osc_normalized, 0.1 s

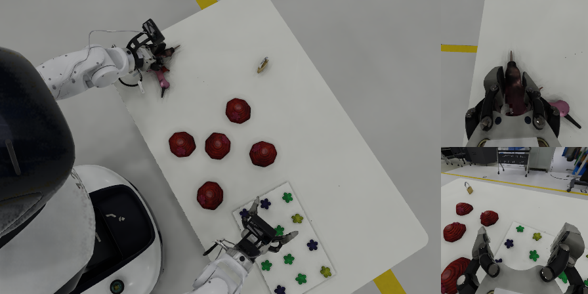R 446 -241 136, 94 28 -21, 29 -96 5, 122. L 426 361 24, 79 5 -61, 6 -100 0, 37. Camera 306 -177 1107, 10 17 -98, 86 -52 0

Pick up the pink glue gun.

[0.000, 0.000, 0.000, 0.000, 0.000, 0.000, -0.96, 0.000, 0.000, 0.000, 0.000, 0.000, 0.000, 0.77]
